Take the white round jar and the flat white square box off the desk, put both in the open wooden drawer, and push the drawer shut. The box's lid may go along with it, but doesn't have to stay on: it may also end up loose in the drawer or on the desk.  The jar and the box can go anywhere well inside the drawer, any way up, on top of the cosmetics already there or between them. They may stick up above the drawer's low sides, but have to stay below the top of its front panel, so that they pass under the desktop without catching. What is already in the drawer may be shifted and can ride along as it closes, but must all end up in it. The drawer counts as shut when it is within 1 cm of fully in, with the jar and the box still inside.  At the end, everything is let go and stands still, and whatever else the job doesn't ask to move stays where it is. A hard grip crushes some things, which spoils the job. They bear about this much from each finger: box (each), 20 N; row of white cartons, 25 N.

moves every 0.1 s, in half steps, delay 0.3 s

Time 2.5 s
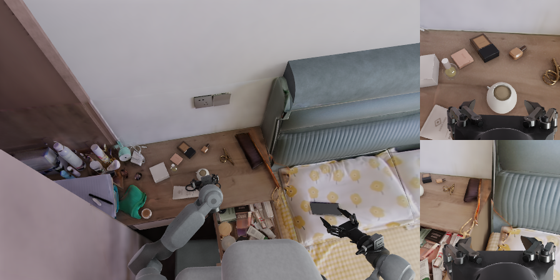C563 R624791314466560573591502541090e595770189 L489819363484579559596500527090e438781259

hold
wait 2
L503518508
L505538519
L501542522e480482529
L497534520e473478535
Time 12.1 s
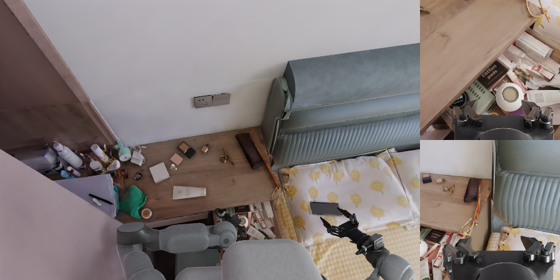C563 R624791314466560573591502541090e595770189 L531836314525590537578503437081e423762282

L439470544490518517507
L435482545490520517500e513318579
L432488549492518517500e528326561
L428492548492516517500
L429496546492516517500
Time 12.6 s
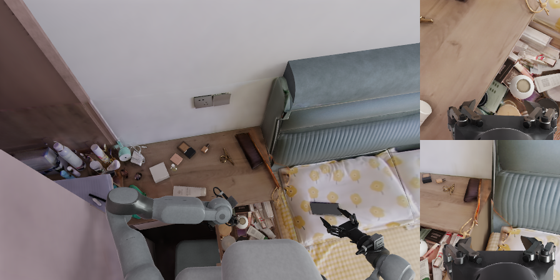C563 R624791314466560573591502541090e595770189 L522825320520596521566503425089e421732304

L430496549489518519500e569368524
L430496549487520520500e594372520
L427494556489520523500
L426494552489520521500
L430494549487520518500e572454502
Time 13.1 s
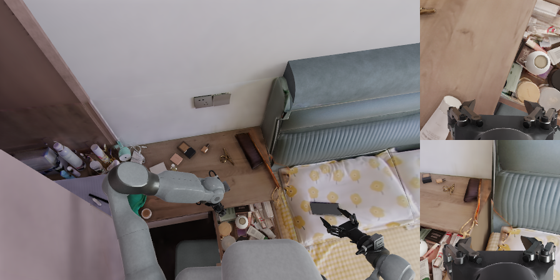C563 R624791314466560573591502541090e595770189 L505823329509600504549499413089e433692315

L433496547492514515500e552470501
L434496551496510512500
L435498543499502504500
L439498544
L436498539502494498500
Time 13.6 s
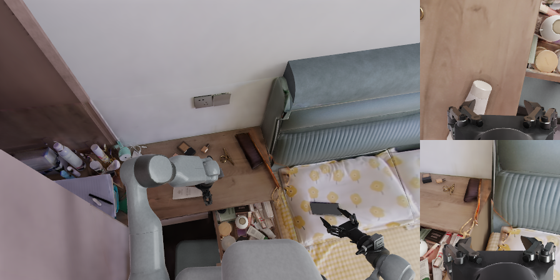C563 R624791314466560573591502541090e595770189 L489823339494600493533495406089e450677316

L439498542505494497500
L437498542505494497500
L438498538502494498500
L438498540504496499500e480498495
L438498540504496499500
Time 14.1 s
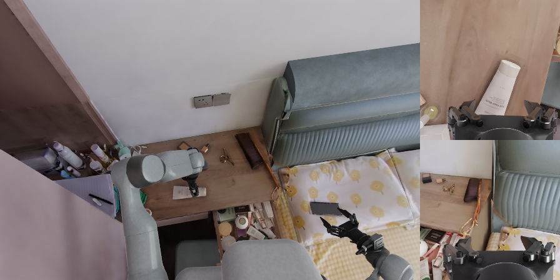C563 R624791314466560573591502541090e595770189 L474823349495600494535496406089e445677315

L436498539502496498500
L437500542502496498500
L436500539504494499500
L438500538504494499500
L438500538
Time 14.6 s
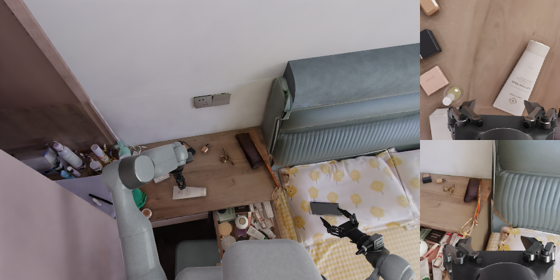C563 R624791314466560573591502541090e595770189 L459822358497600496537497407089e439677314

L438502540502496498500
L460500525e477514495
L463500521e477514495
L471500522503498496500
L464500527
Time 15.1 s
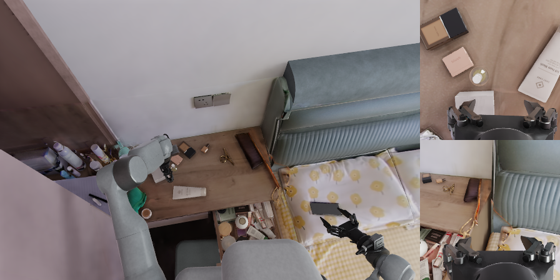C563 R624791314466560573591502541090e595770189 L444823367499600498540499409089e434681313

L478500515
L482500512
L480500511500498498500
L476500513
L478500511
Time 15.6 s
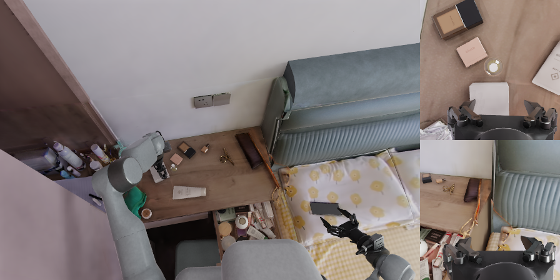C563 R624791314466560573591502541090e595770189 L437823371500600499541499409089e430684313

L482500510
L485500508502498500500
L483500508
L485500508
L489500505
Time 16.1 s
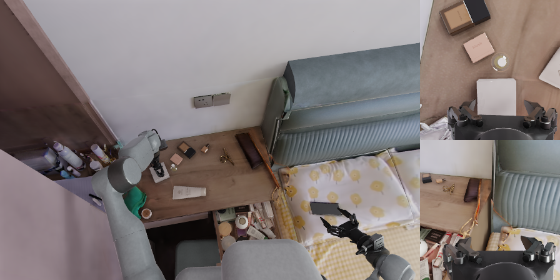C563 R624791314466560573591502541090e595770189 L434823374501600500542499409089e429685313

L493500503
hold
hold
hold
hold
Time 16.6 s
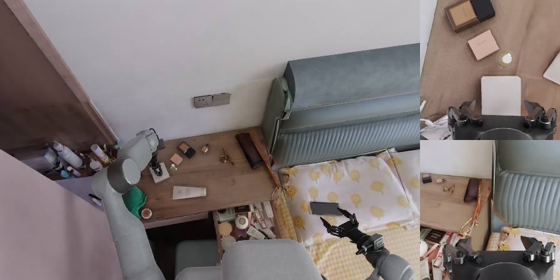C563 R624791314466560573591502541090e595770189 L431823375501600500543500410089e428686313

L500506498
L500512498
L502514498
L504514501
L506514501
L508514501
L508512501
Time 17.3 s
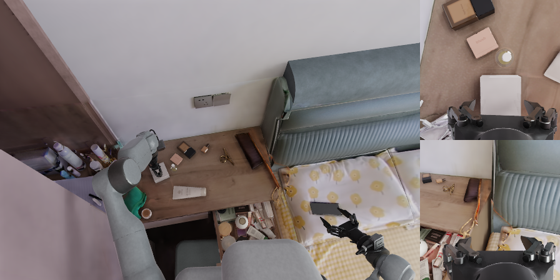C563 R624791314466560573591502541090e595770189 L431825374501600500543500410089e428688313

L508512501
L506510503
L506512503
L505514505
L506514503e492516499
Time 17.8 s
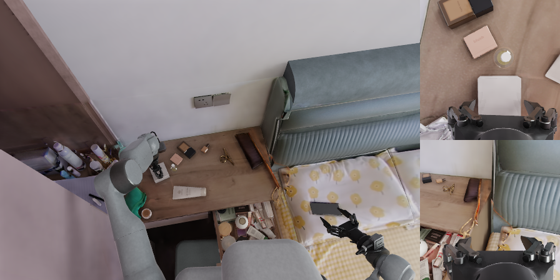C563 R624791314466560573591502541090e595770189 L431829374501600500543500410089e429690313

L506512503e492514499
L504514503
L503514505
L503514505
L505512505
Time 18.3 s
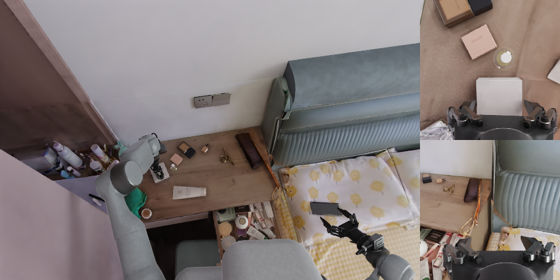C563 R624791314466560573591502541090e595770189 L432832374501600500543500410089e428694314

L506512503
L506506503502498498495
L506500503502498498495
L504498501500500500491
L504498503500500500491
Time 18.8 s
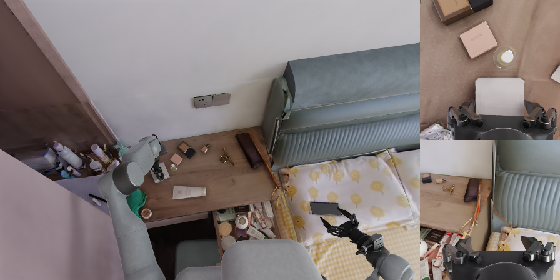C563 R624791314466560573591502541090e595770189 L431836374501600500543500410089e429697314

L504498503500500500491
L502498502500500500491
L502500502500500500495
L504500503500500498495
L502500500500500498495
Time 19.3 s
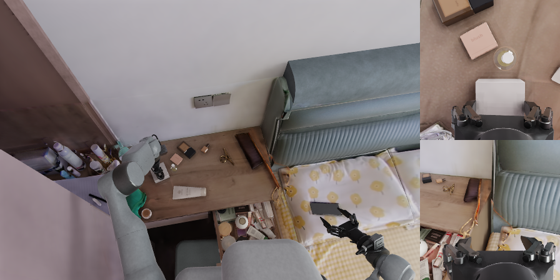C563 R624791314466560573591502541090e595770189 L432836374501600501543500410080e429697314

L500500500500500500506
hold
hold
hold
hold
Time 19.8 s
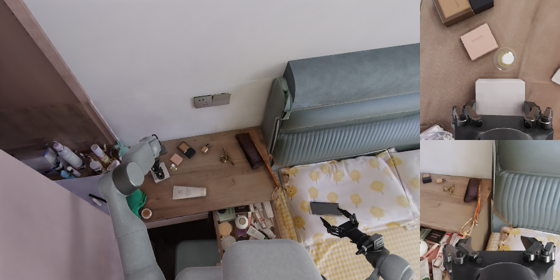C563 R624791314466560573591502541090e595770189 L432836374501600501543500410080e428696314

L501476492
L501452482
L500438472
L502442458
L513450449
L522456447
L540468449500500498500
L553480453501498496500
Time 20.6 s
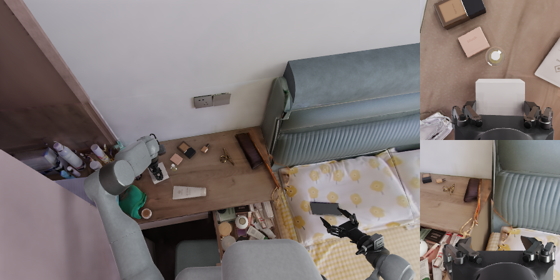C563 R624791314466560573591502541090e595770189 L433823368501600501544501410080e424684310

L567492457501500494500
L570498466
L570502466501500496500
L571502468501500494500e527486508
L569502467e533484511
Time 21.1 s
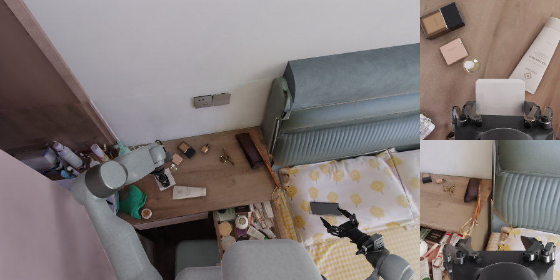C563 R624791314466560573591502541090e595770189 L444818358503600503545501410080e421674306

L561504468500500498500
L565504469501498496500
L569504467501500496500e529492510
L569504467503502496500e535490511
L565504467503500496500
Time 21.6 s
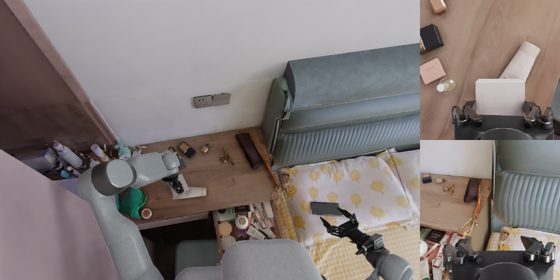C563 R624791314466560573591502541090e595770189 L461818351506600504546501411080e426672307

L567502467
L569502467501500496500
L567504467501500494500
L566506463
L568504463501502496500e529506512
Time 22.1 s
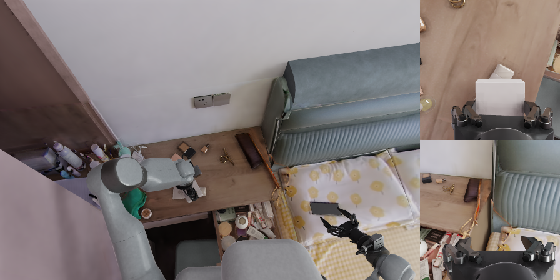C563 R624791314466560573591502541090e595770189 L478819343509599506547501412080e432672310

L568502461503502496500
L563504458503500496500
L563504454501500496500
L561504452501500496500
L561504452501500494500e505530511
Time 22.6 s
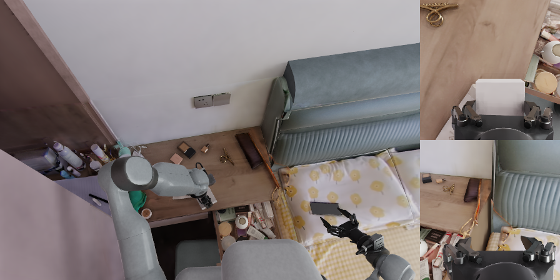C563 R624791314466560573591502541090e595770189 L495820335513599508548501412080e438674313

L556506447e497536510
L554506445501500494500
L555504441501500494500
L550504436501500496500
L545504438501500496500e497550510
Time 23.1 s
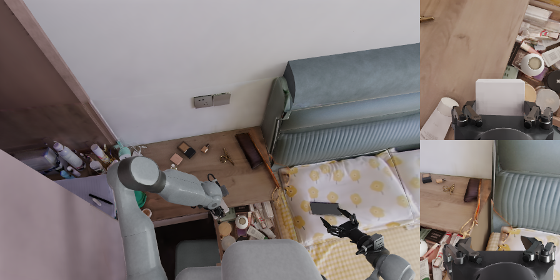C563 R624791314466560573591502541090e595770189 L508821325515598510549501413080e441679315

L542506435501500494500e487562508
L542506431499498494500
L542506429499500496500
L542512435501500494500e503572507
L537518437e492594501
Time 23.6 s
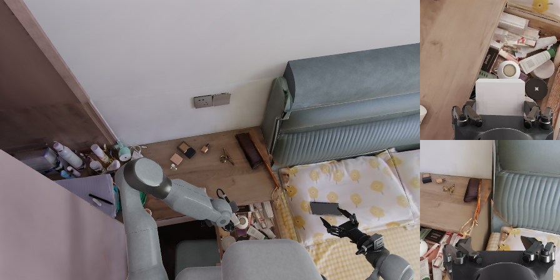C563 R624791314466560573591502541090e595770189 L520823312519597513550502413080e443689317

L533536440499500496500
L531546450
L517560468e498596488
L508568483e481606479
L503572490
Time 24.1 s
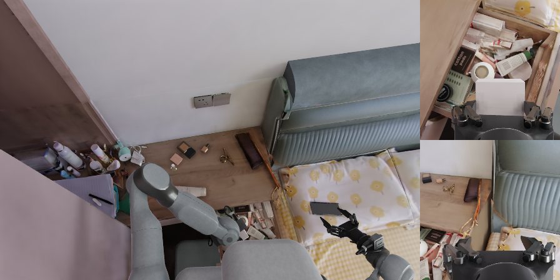C563 R624791314466560573591502541090e595770189 L530828295523596514551500414080e446708318

L502572498
L498568502e489566476
L496558501e482564473
L498546500
L502524500
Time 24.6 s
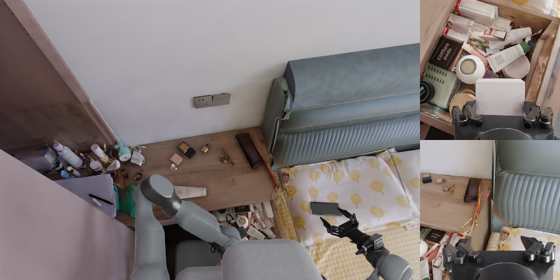C563 R624791314466560573591502541090e595770189 L532844292524596514550500414080e447726316

L500520500
L500522498e492526487
L498524500e488530484
L500518500
L502514502
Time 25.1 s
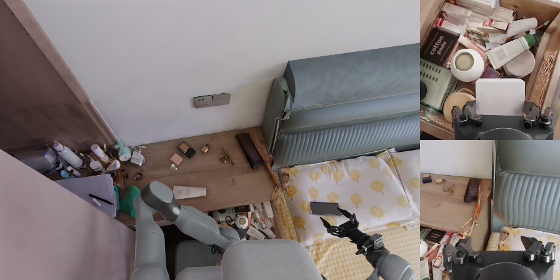C563 R624791314466560573591502541090e595770189 L532854292523596514550500414080e445736312

L500514500
L500516500
L500516498
L500510500e493516491
L498506498e491512491
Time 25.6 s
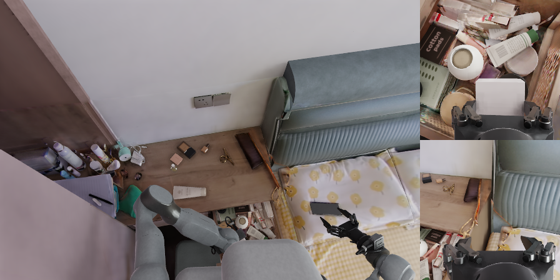C563 R624791314466560573591502541090e595770189 L532859292523596514551500414080e444740309

L496504497
L496502497
L496502499
L496502499
L496502499
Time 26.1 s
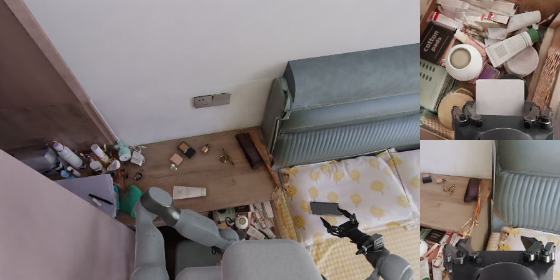C563 R624791314466560573591502541090e595770189 L532860292523596514551500414080e444742308

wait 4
L498502500500500500514
L498502500500500500510
L502498500500500498508
L504498501
L504498501
L504498499
hold
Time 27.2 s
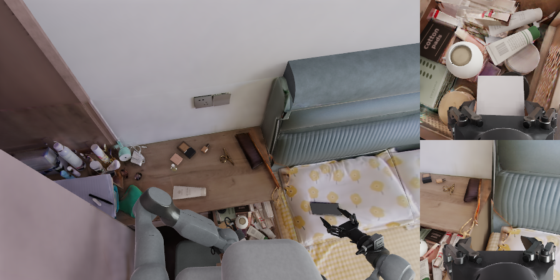C563 R624791314466560573591502541090e595770189 L532861292523596514551500414089e443742308

L497470495
L489442492
L491418495
L495408495
L502396498
L504390499
L506388501
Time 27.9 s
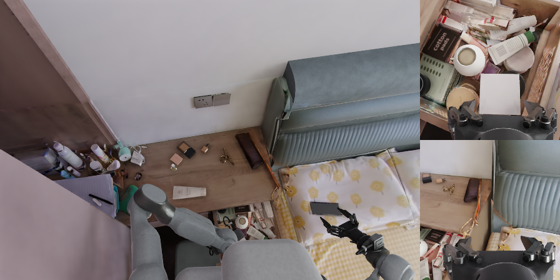C563 R624791314466560573591502541090e595770189 L529849290523596514551500414089e439736310

L504388501
L506432503e502450514
L506478503e509474509
hold
hold
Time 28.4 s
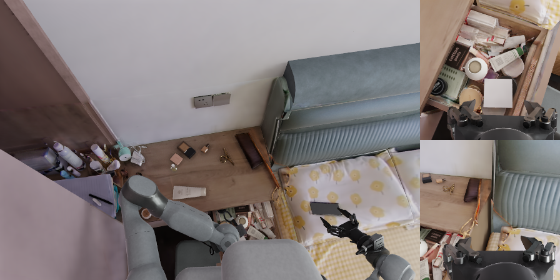C563 R624791314466560573591502541090e595770189 L529823290523596513551499414089e434723313

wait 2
R497514495497498495500e501494492
R488552482490494486500e504476470
R473600460483484475500e508452445
R451636432478476471500e513426423
R425652402476468470500e517400411
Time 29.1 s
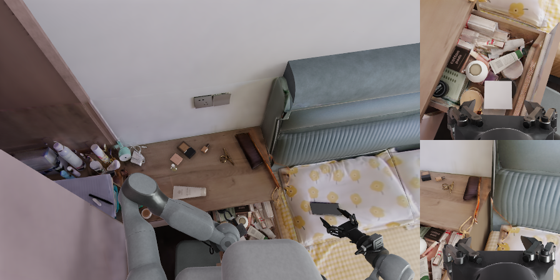C563 R624794313467562571591500542090e596767187 L530821290524596514551500414089e435720314

R395650374477462475500e519382410
R370632352482458483500e518368418
R348602337487460494500e516362432
R342570334490466503500e514366445
R350536347492472511500e513382464
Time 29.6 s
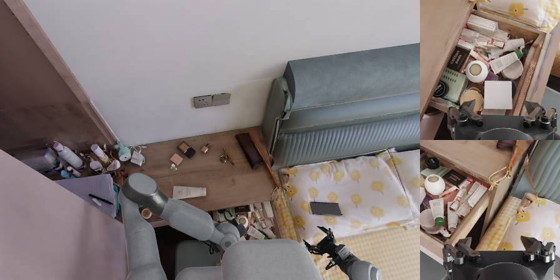C563 R609826294471579554575484564090e598747170 L530822290524596514551500414089e435720314

R378512378494480513500e511406477
R424502421495490509500e508442489
R467500465497496504500e503474496
R491500491
hold
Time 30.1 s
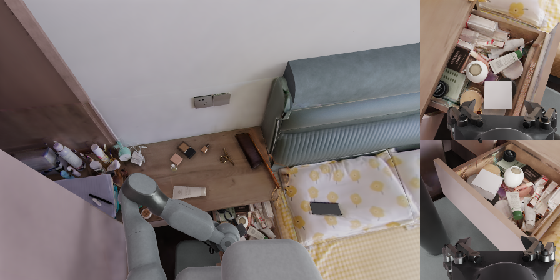C563 R575838261456580542558489581090e601720159 L530822290524596514551500414089e435720314

hold
hold
R497520506500500502460
R497540510500500500460
R500550516500500500460
R497550520500500500460e517548521
